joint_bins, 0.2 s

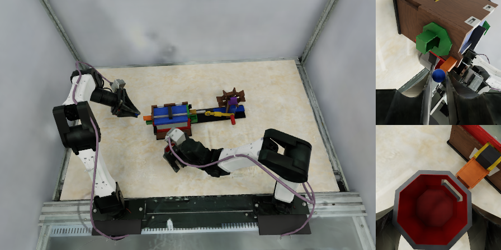R joints 68 100 44 25 14 8, 205 91 64, 55 68 -49, 77 -63 -1, 76. L joints 11 118 99 -82 52 2, 349 238 157, 4 -80 -60, 22 -58 78, 17. Camera -194 7 963, 51 2 -86, -2 -100 -4

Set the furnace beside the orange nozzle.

126 132 128 133 126 127 102 128 128 128 128 128 128 0
